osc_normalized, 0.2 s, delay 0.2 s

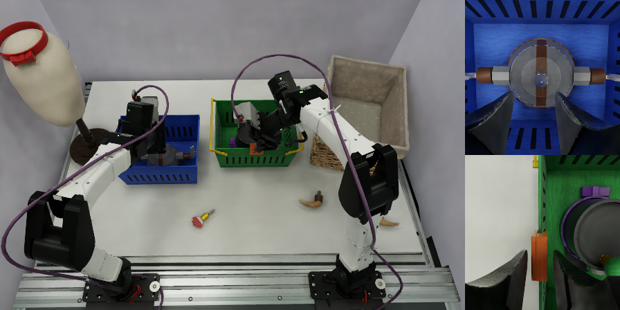R 367 -71 155, 3 64 -77, 100 0 4, 26. L 389 239 129, 70 1 -72, 1 -100 -1, 42. Camera -162 3 941, 53 0 -85, -1 -100 0

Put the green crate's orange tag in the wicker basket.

[-0.002, 0.000, 0.003, -0.008, -0.006, -0.001, 0.55, 0.000, 0.000, 0.000, 0.000, 0.000, 0.000, 0.11]
